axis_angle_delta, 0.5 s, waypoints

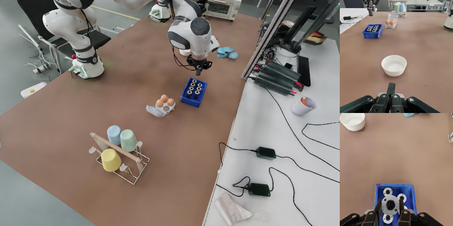R 691 -342 203, 1 51 -86, 100 8 6, 30. L 429 304 203, 8 -87 -49, -100 -9 -1, 0. Camera 832 -1083 769, -21 54 -82, 89 45 6

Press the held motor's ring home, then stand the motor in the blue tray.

right position: 4.0 -7.9 -5.5; rotation: -0.18 0.97 -0.16 2.5; gripper: 0.0
left position: -0.8 0.4 -0.1; rotation: 0.93 0.36 -0.02 1.1; gripper: 0.0
